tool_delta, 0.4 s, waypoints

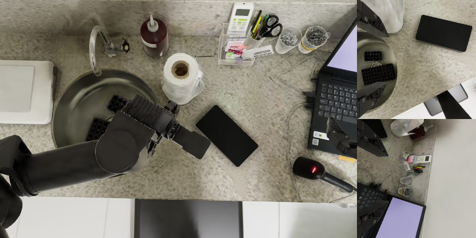R 391 682 146, -20 56 80, 97 -1 25, 103. L -45 832 109, 3 100 0, -52 1 -85, 103. Camera 1072, 0 98 17, 100 0 0

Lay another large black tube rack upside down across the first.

L400549557499498485500
